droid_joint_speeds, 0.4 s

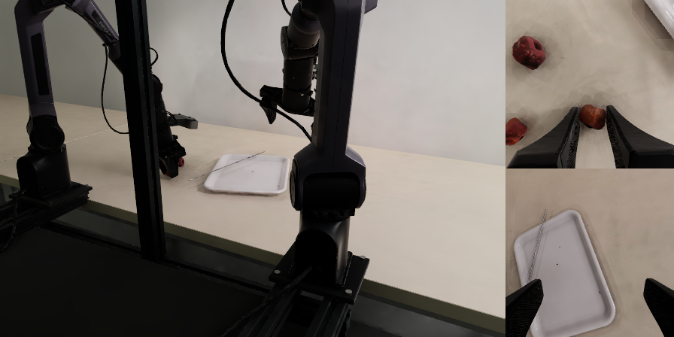R joints 24 85 -51 -7 28 40, 321 -116 151, 49 25 -84, 2 -96 -27, 100. L joints -33 93 -33 6 23 -17, 232 176 21, 20 -6 -98, -31 -95 0, 26. Camera -515 -461 380, 83 44 -35, 48 -88 0

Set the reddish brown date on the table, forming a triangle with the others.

[0.18, 0.37, -0.29, -0.22, 0.04, 0.40, 0.13, 0.01, -0.06, -0.03, -0.03, 0.10, 0.04, 0.61]
